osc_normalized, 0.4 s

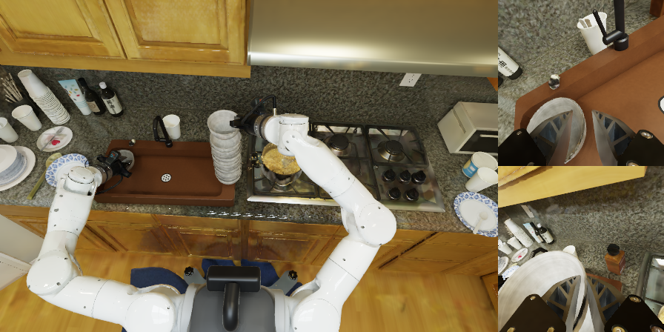R 587 12 426, 68 53 -51, 42 -85 -33, 3. L 615 503 122, 79 -14 -60, -39 -86 -32, 23. Camera -81 -24 1113, 56 -1 -83, 2 -100 2

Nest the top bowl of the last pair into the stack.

[0.000, 0.000, 0.000, 0.000, 0.000, 0.000, 1.00, 0.038, 0.071, -0.097, -0.004, 0.001, 0.039, 0.38]
